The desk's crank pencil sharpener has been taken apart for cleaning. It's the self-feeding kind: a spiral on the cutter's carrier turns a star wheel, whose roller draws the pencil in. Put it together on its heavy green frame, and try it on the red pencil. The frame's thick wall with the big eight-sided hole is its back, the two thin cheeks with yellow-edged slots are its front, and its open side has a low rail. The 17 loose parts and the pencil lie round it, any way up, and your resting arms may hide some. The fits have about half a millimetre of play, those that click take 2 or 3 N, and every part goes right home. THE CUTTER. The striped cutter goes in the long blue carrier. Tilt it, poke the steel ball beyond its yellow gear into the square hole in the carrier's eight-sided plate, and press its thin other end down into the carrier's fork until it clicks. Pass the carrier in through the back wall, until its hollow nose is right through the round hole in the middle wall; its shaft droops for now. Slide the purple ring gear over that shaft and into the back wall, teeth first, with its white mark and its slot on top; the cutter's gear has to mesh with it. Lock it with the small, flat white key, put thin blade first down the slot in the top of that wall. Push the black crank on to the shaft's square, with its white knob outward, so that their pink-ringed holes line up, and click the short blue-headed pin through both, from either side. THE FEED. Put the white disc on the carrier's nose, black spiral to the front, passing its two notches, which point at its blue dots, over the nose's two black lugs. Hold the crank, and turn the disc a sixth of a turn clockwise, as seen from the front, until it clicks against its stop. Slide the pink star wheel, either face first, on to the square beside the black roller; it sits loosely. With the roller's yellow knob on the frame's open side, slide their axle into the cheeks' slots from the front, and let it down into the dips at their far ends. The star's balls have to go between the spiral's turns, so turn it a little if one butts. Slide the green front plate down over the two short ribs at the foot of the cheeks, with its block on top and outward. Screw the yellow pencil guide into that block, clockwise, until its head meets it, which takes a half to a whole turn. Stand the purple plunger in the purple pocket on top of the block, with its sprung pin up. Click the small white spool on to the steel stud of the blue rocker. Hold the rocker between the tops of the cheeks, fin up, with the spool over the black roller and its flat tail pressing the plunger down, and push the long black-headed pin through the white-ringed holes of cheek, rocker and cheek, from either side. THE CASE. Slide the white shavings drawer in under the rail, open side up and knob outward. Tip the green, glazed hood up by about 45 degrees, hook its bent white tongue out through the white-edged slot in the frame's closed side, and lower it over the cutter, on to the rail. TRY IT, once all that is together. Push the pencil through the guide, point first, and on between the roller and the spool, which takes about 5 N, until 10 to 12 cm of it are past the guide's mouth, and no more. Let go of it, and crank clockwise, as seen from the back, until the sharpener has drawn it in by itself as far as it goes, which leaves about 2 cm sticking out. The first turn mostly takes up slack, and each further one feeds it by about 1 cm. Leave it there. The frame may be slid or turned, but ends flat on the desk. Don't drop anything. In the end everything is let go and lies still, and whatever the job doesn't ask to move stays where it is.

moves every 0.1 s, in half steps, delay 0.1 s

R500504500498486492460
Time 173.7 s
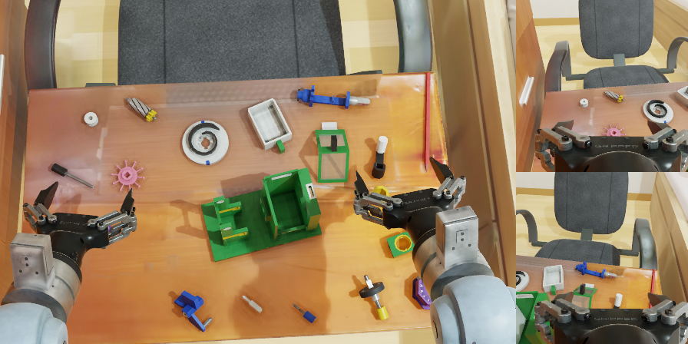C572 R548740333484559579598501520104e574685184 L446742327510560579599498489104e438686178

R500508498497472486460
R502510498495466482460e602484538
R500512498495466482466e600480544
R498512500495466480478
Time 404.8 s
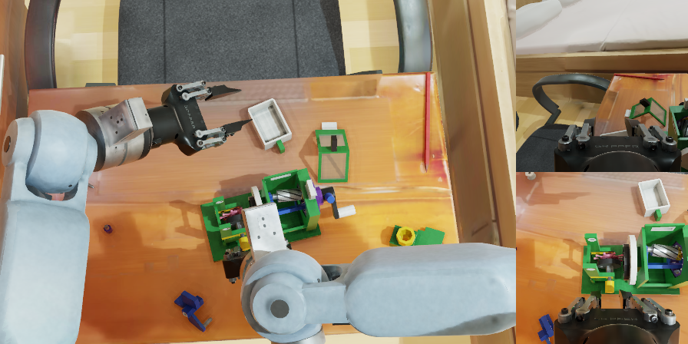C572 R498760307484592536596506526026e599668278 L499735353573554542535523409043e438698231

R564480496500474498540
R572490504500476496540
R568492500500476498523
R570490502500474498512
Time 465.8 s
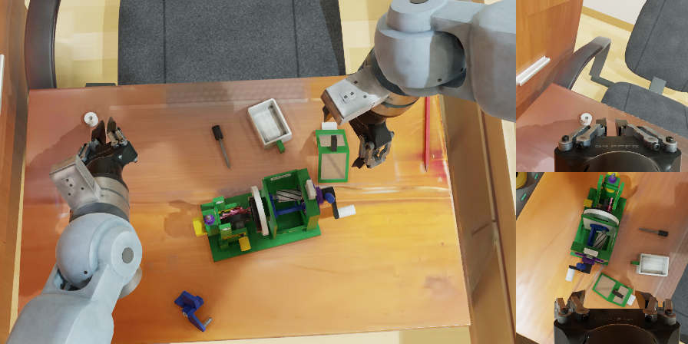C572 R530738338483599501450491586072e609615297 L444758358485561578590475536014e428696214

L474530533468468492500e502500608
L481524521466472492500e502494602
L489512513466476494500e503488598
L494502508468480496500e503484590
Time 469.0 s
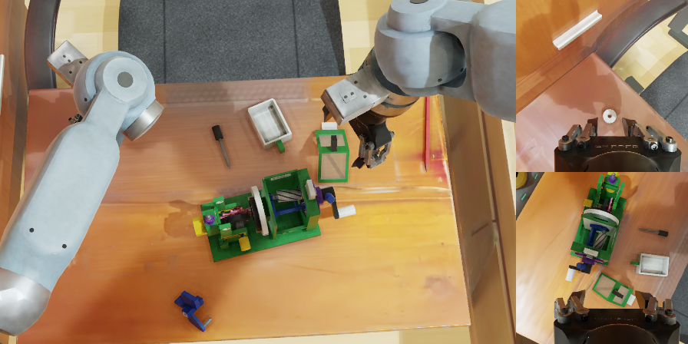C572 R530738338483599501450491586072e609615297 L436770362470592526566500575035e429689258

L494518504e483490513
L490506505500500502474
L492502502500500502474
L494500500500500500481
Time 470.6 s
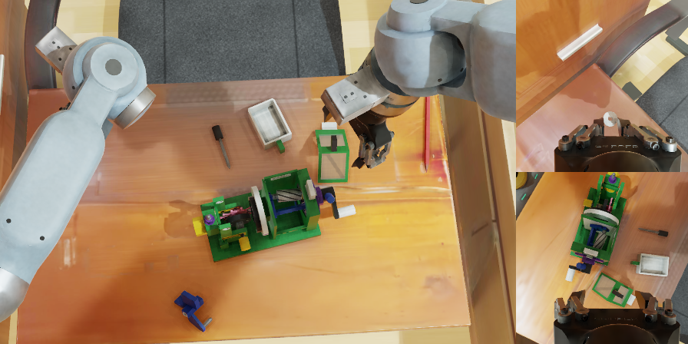C572 R530738338483599501450491586072e609615297 L435762363470592526566500575020e424687260

hold
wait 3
R481504479494514502478
R462506458490528507478
R447508443487532511483
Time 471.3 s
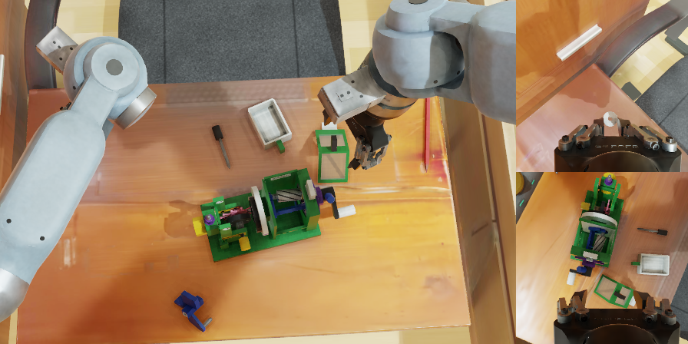C572 R528738336482598500457492590061e609616296 L435761363470592527566499575020e423686260

R451508441487534509495
R451508443487534509500
R449508443487532511500
R451510443487534511500
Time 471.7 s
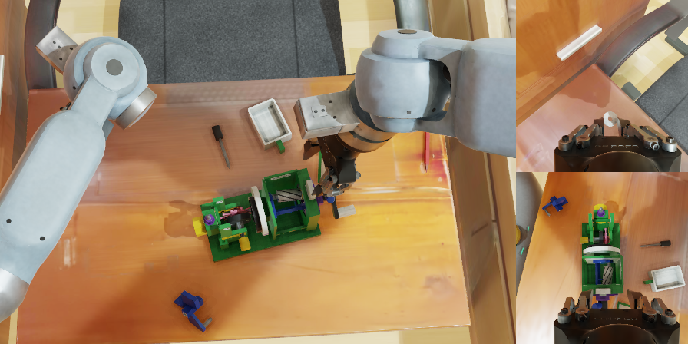C572 R519740325475597497481498598050e611623294 L435761363470592527566499575020e423686260

R451508443487534511500
R451508441487534511500e496502504
R453508443487532509500e489490513
R455508443490530507500
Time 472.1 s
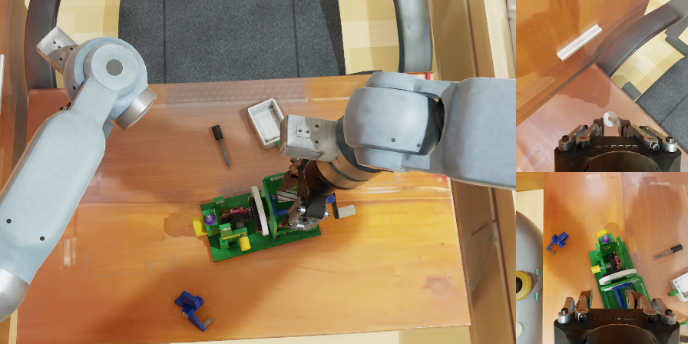C572 R509741314466594496508507599050e612629292 L435761363470592527566499575020e423687260

R453508443489532509500
R451512437487532511500
R453516441487532511500e494536492
R451522443487532511500e486532499
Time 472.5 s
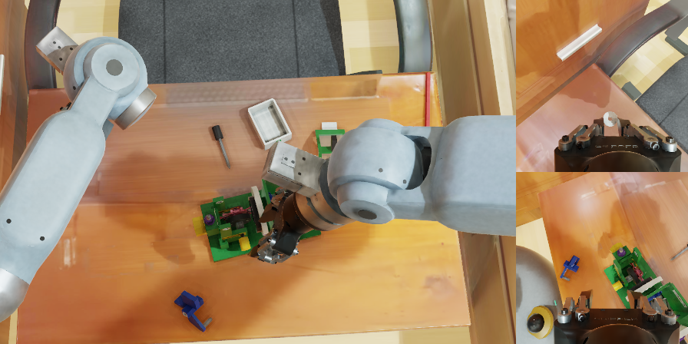C572 R499743304459591498531516594050e611635291 L435761363470592527566499575020e423687260

R453530443487530509500
R470522458492518506500
R472528462492518506500e479520509
R466532468492522508500e473522511
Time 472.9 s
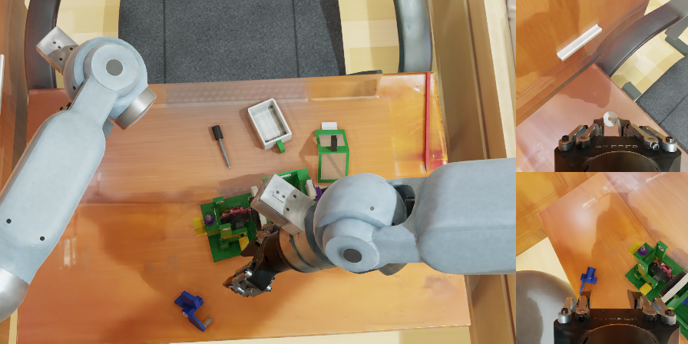C572 R492748295453588500547525585050e609642289 L435761363470592527566499575020e423687260

R472540460492520506500
R487524481496510502500
R487520483496508502500
R485520487496510502500
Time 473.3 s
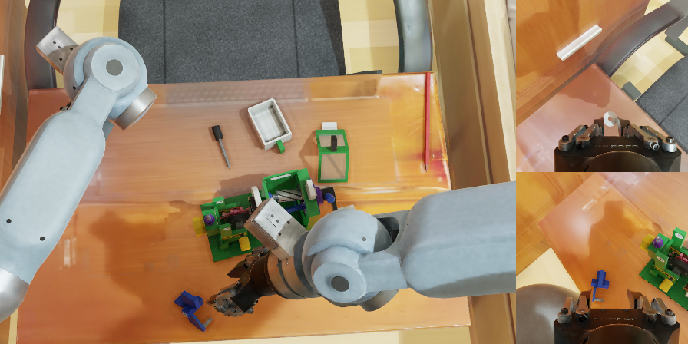C572 R487754290450587502555530578050e606646290 L435761363470592527566499575020e423687260

R485524479496510504500e486520499
R487518487498510504500e488514501
R493518490498508500500
R491514489498506500500
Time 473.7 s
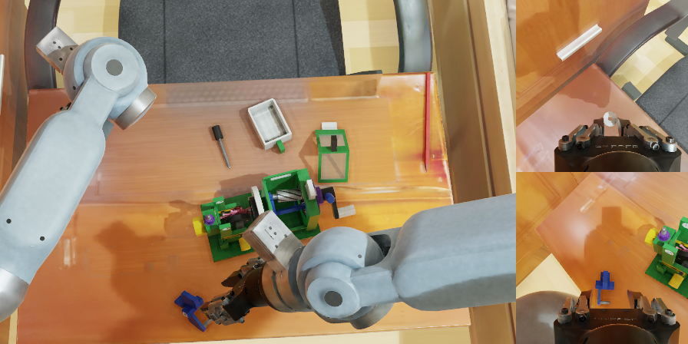C572 R485757288449586504560533573050e604650289 L435761363470592527566499575020e423687260

R491512489498504502500
R490510491498504502500
R490510493498506502500
R492508496
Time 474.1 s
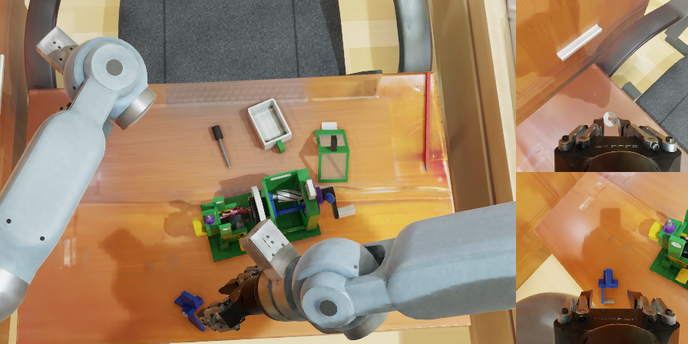C572 R483759286448585504562534571050e603652289 L435761363470592527566499575020e423687260

R496506498
hold
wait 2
R486520503
R476540505
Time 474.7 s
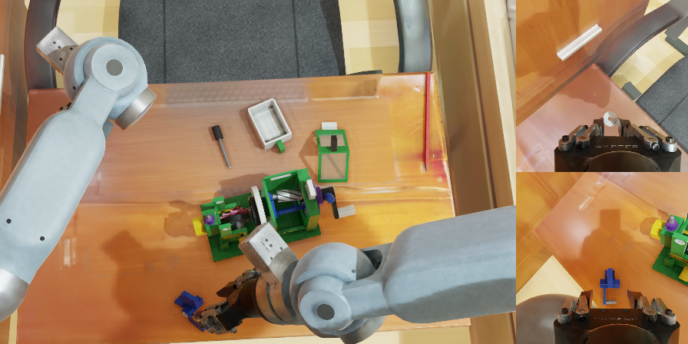C572 R482761285448585505563535570050e601654288 L435761363470592527566499575020e423687260

R474544503
R482540505
R486528503
R492518502
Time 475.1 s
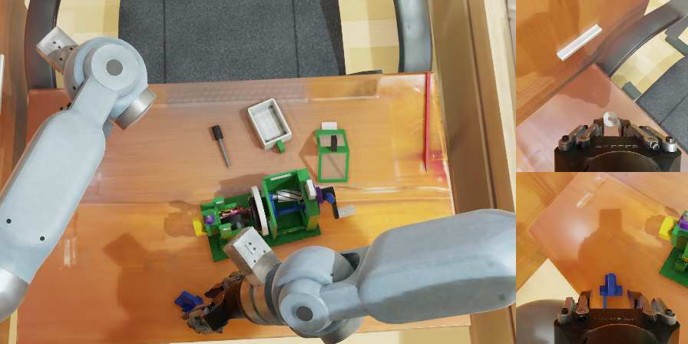C572 R477768286448585505563535570050e596658289 L435761363470592527566499575020e423687260

R496508500500500500473
R498504498500500500473
R498500498500500500480
R498500498500500500490
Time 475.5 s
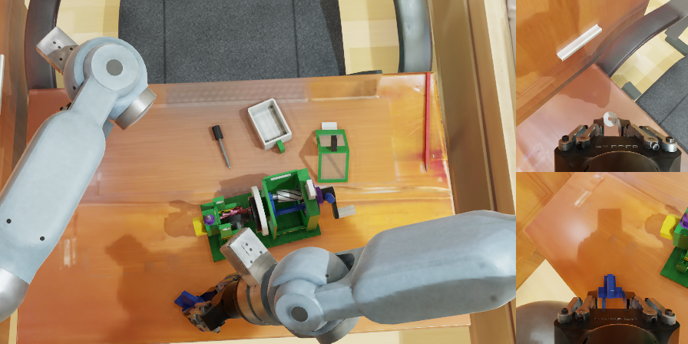C572 R477770286448585505563535569034e595659289 L435761363470592527566499575020e423687260

R500500498500500500490
R500500498500500500490
R500482498
R500466500
R498454502
R500452504e520488495
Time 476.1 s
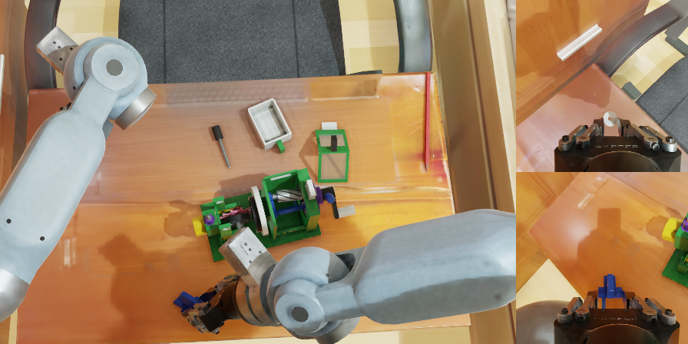C572 R477766286448585505563535569034e596658289 L435761363470592527566499575020e423687260

R500470500e516496493
R498488500
hold
hold
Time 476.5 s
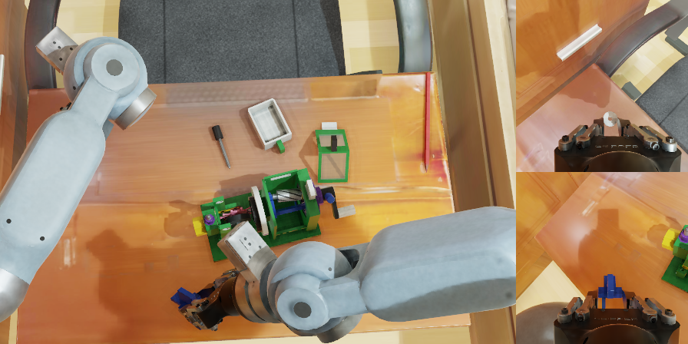C572 R476761286448585505563535569034e598657289 L435761363470592527566499575020e423687260

hold
L510502497500498496490e502502498
L539506486501490482490e507508488
L578510472502480464490e511516475
L614506460501472448490e518522463
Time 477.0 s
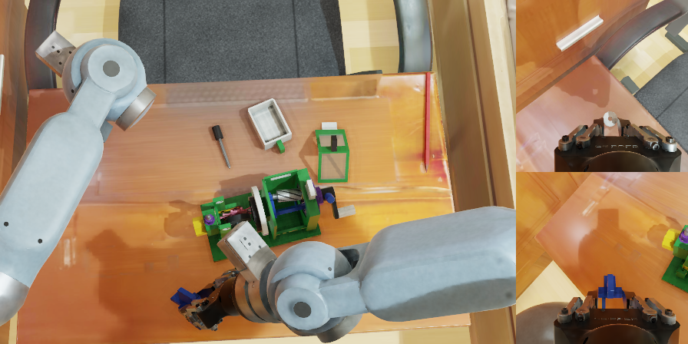C572 R476761286448585505563535569034e598657289 L440762361477594525561494579020e424688258

L639492454502464436490e523528451
L647472452500456428490e525530439
L643450452496452424490e526530433
L629426455492448423490e528526427
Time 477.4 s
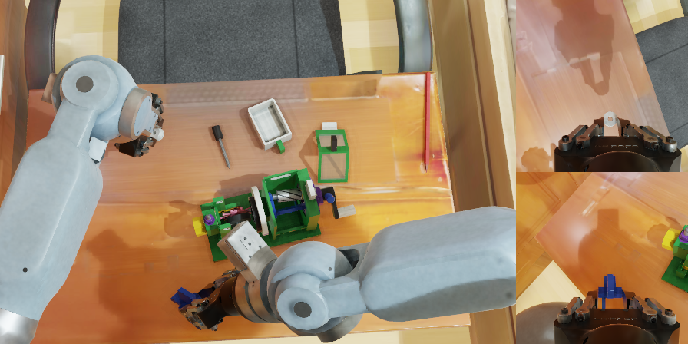C572 R476761286448585505563535569034e598657289 L468760351516596523528473592020e428693248

L608408460490448425490e528524425
L588398463488452429490e528520423
L562396465488456435490e526516427
L540400472487460443490e524512433
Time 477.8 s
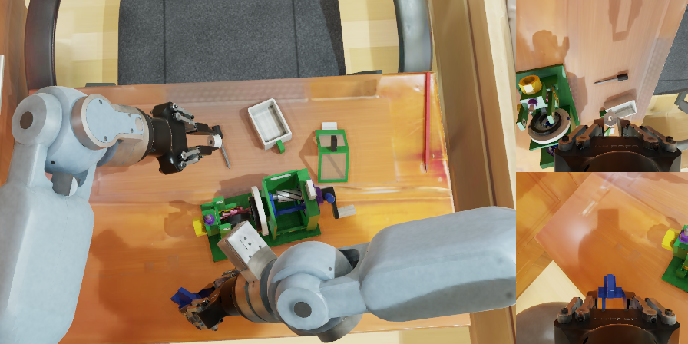C572 R476761286448585505563535569034e598657289 L489742342554580528481480596020e433697234

L521414475488468455490e519508445
L511432483492478467490e516504459
L505458490495488480490e511502477
L500482498498494492490e507502490
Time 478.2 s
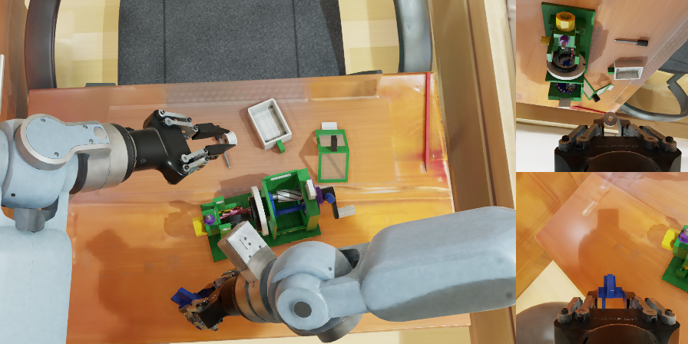C572 R476761286448585505563535569034e598657289 L494726337569564534459496591020e436698224

L500496500
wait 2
L502498504
L502498504
hold
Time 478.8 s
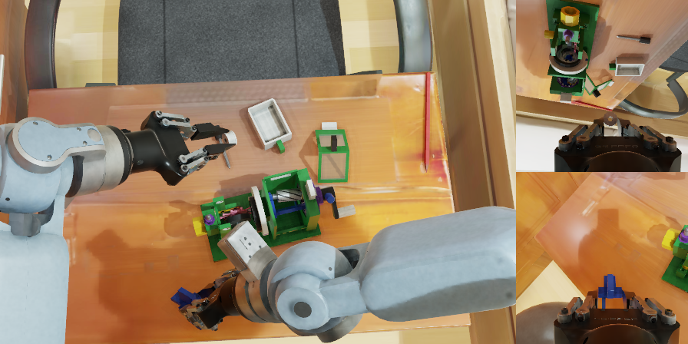C572 R476761286448585505563535569034e598657289 L494725336570563534457498590020e437698223

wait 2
R528488510508492500490
R553478519516482499490
R561480519516482497490
R555476517516482499490
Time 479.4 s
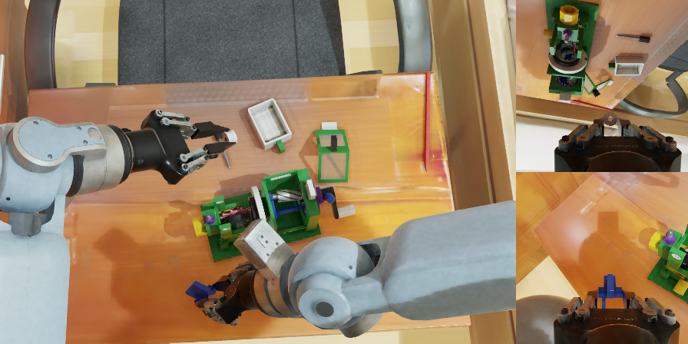C572 R482759288448585507559530575034e602653289 L494725337570563535457498590020e437698223

R561474515518480499490
R559478517518482497490
R555478515516482497490e545460478
R559474517518480499490e550458471
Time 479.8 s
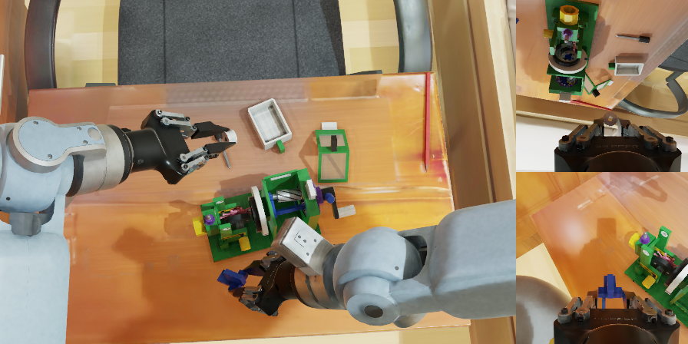C572 R495754293448585512547517587034e612643286 L494725337570563535457498590020e437698223

R555478519516484499490
R551476517518482497490
R553472521524476495490
R551472523526474493490
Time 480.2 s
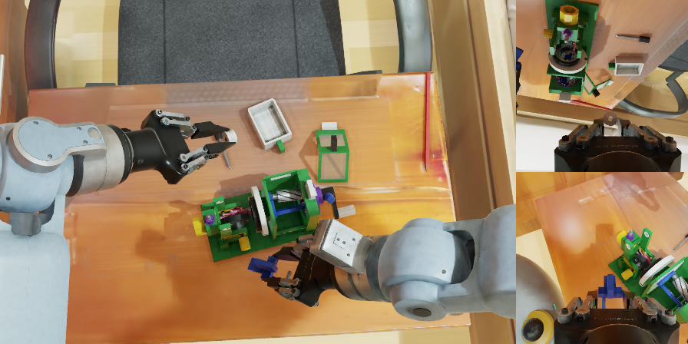C572 R507749297448584516534503594034e620634281 L494725337570563535457498590020e437698223

R541474520526474493490
R531474516525474491490
R527476516525474491490
R521476515527474491490
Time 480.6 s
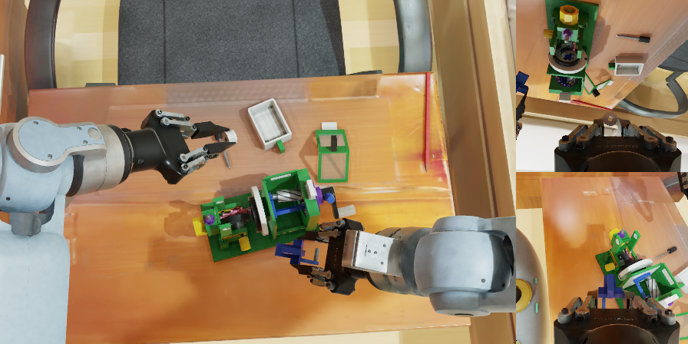C572 R515744302449583523515483597034e625626278 L494725337570563535457498590020e437698223

R523478515527474491490
R519480511525474489490
R517480515525476489490
R513480513525474489490e509484488
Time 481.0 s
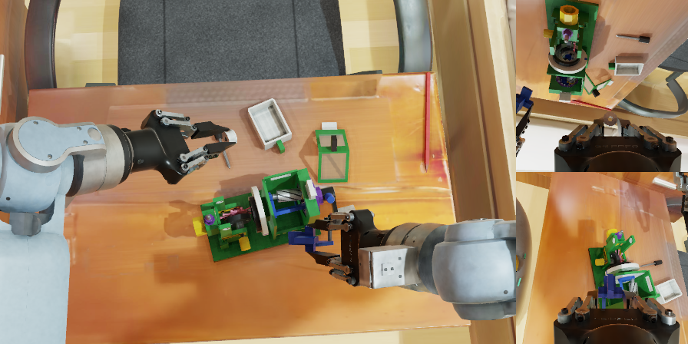C572 R519740305450581529498465594034e627621277 L494725337570563535457498590020e437698223

R515480513525474489490e509484488
R511482515525476489490
R509484515527476487490
R507484512527476487490
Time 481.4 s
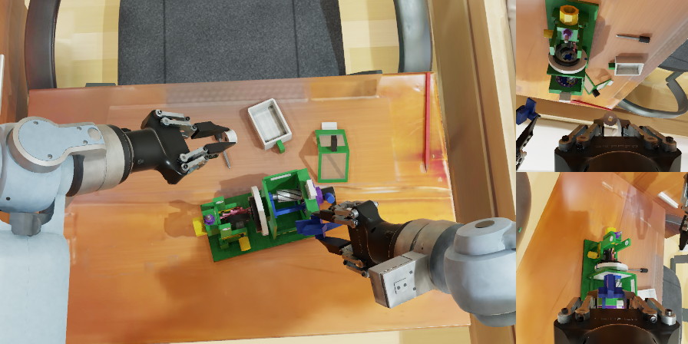C572 R522736309450579536475447581034e628617275 L494725337570563535457498590020e437698223

R503484512525474489490
R501486514525474487490
R499488516525476485490
R495490514525476485490
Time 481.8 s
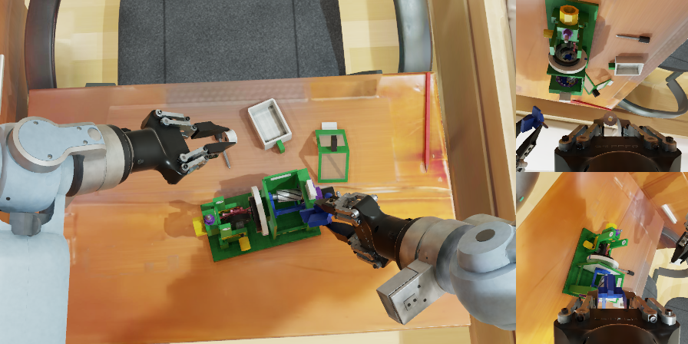C572 R523732313450576542457436564034e627614277 L494725337570563535457498590020e437698223

R495490514525474487490e491494512
R493494516525474485490e489498515
R491498520525478483490
R487500521525478483490
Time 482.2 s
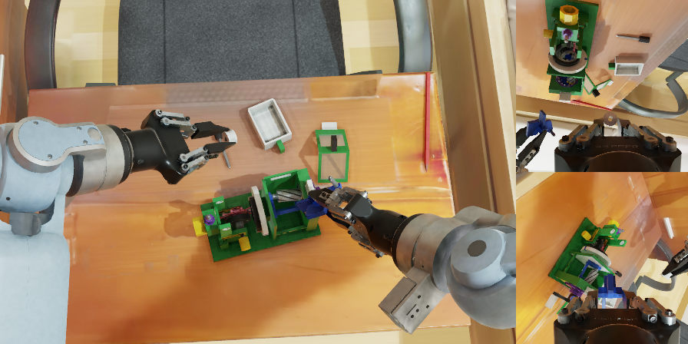C572 R521730316449572547441431542034e625612280 L494725337570563535457498590020e437698223

R487500521525476483490
R483504523527478481490e472510533
R477508525527478479490e470520532
R471512520525480481490
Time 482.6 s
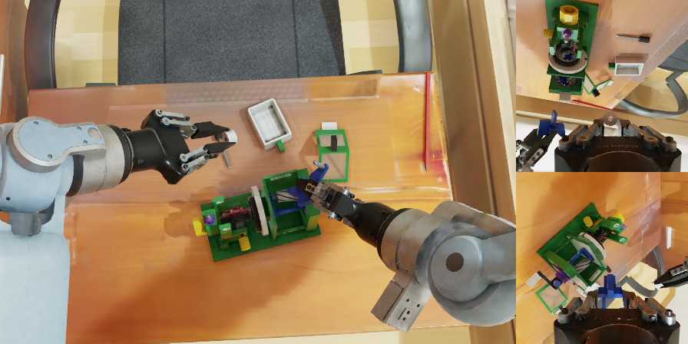C572 R517730321450569553427434517034e619613288 L494725337570563535457498590020e437698223

R471510524525480481490
R469514522525478479490
R466514526525480479490
R465514526525482481490e475546515
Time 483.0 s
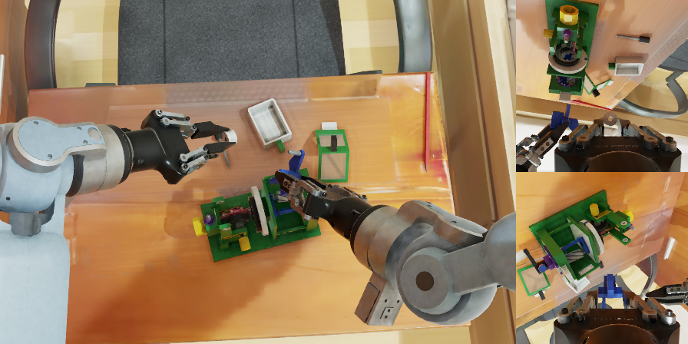C572 R511731325451565558418444493034e612618294 L494725337570563535457498590020e437698223

R465514526525480481490e469538520
R481512515515490487490
R481510515513490489490
R479508515515488487490e488528503
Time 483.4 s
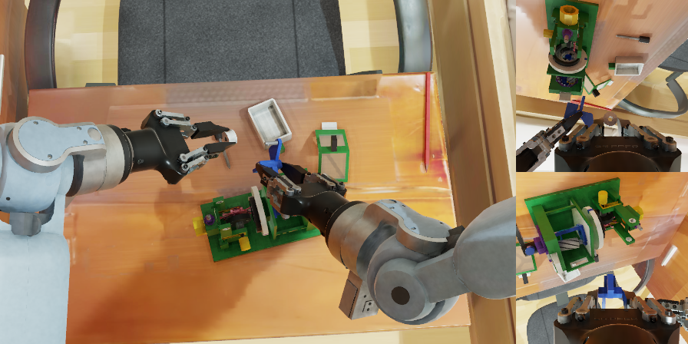C572 R505732329451562562414454478034e607623297 L494725337570563535457498590020e437698223

R479508517517488487490e496534496
R493510510508496494490
R494510508506496494490
R489506509508494492490e505524490
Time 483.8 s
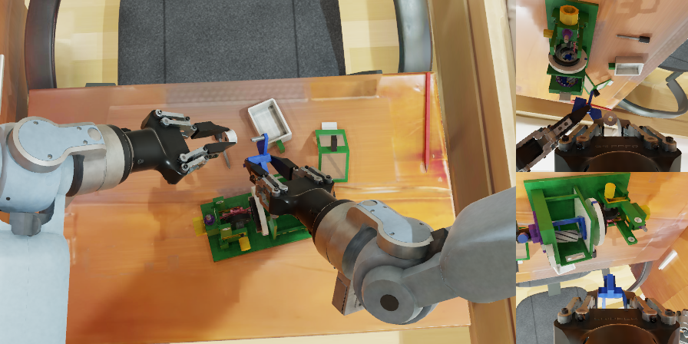C572 R501733332451559564413463467034e605629297 L494725337570563535457498590020e437698223

R485506509508492492490e511532485
R493508512508494492490
R493506512508494492490
R489508509508494492490e505528488
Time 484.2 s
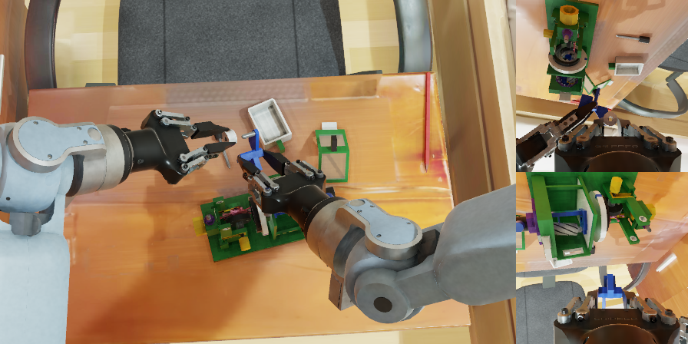C572 R499734333450557565413470460034e606633296 L494725337570563535457498590020e437698223

R494506506504496494490e511526483
R504506504
R504502504
R504502502
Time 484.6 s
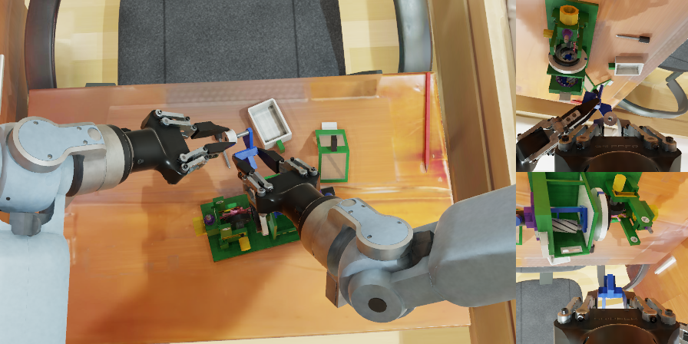C572 R497734334450557565414473458034e606635295 L494725337570563535457498590020e437698223

R504502502
R502502502
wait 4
R498498500
R496494498502502500490
R494494498e511522483
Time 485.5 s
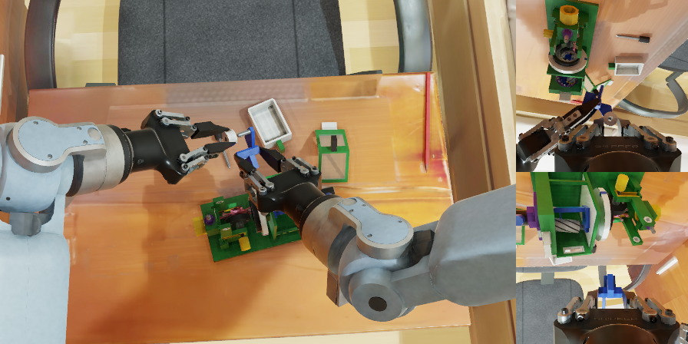C572 R498735335451557566413474458034e606636294 L494725337570563535457498590020e437698223

R490494493e515526477
R498500494
R494498494
R494498494
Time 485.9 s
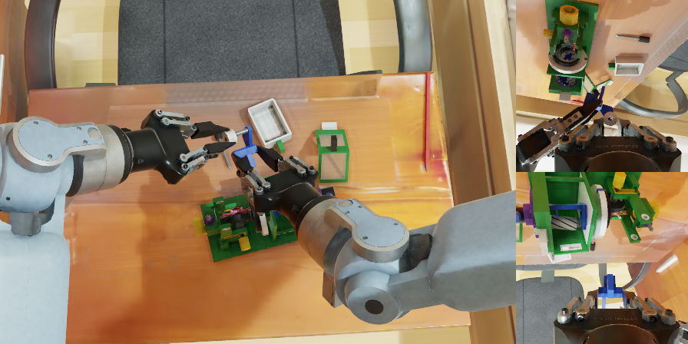C572 R497734335451556567413474458034e608639292 L494725337570563535457498590020e437698223

R490498491e509520482
R490498491e511524481
R492498492
R490496493
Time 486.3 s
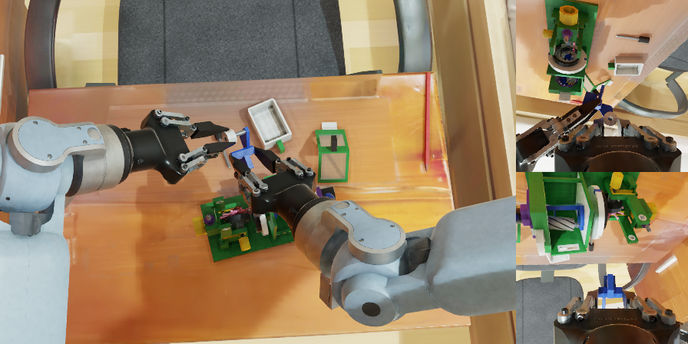C572 R496734334451556567413474458034e609641290 L494725337570563535457498590020e437698223

R490496493
R486496491e503516490
R484494491e503518488
R490496491
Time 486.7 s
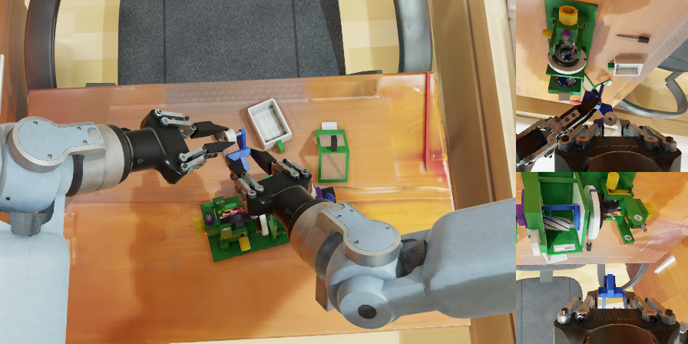C572 R495733333451557567413474458034e609643289 L494725337570563535457497590020e437698223

R492496494
R490496493
R486496491
R486496491
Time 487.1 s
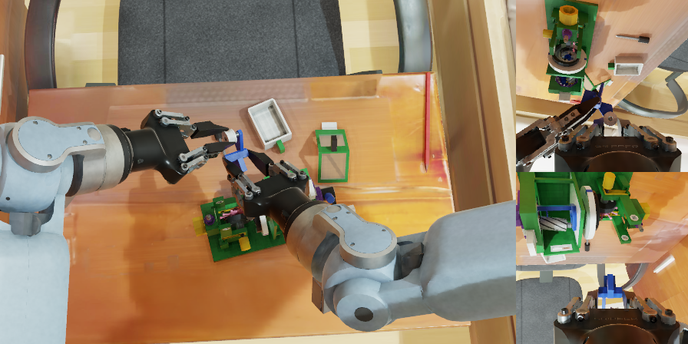C572 R494733333452557567413474459034e609644289 L494725337570563535457497590020e437698223

R486496491e500516492
R490496493e503514490
R496498496
R496498496
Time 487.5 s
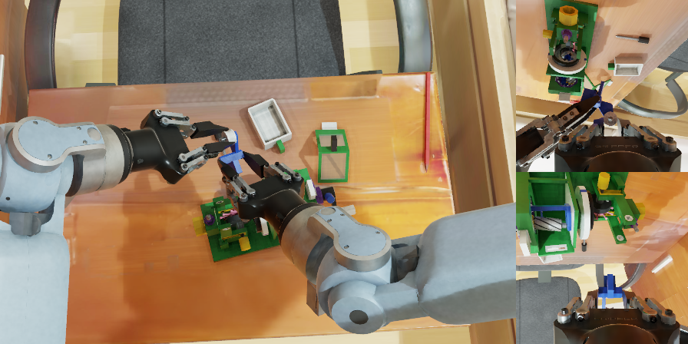C572 R492733332452557567413474459034e608646288 L494725337570563535457497590020e437698223

R496498496
R496498496
R496498496
R496498496
R496498496
R496498496
R496498498
R496498498
R496498498
R496498498
R496498498
R496498498
R496498498
R496498498
L500500500500500500514
L500500500500500500513
L500500500500500500510
